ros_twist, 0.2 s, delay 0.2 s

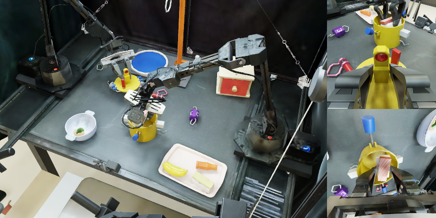R -105 -8 75, -4 26 -96, -3 96 26, 36. L 53 132 102, -59 -71 -39, -77 64 0, 24. Camera -772 -386 948, 62 26 -74, 39 -92 0

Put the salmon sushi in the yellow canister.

right_twist: {linear: {x: 0.001, y: -0.004, z: -0.001}, angular: {x: 0.00, y: 0.00, z: 0.00}}
right_gripper: {position: 0.030}
left_twist: {linear: {x: 0.000, y: 0.000, z: 0.000}, angular: {x: 0.00, y: 0.00, z: 0.00}}
left_gripper: {position: 0.000}
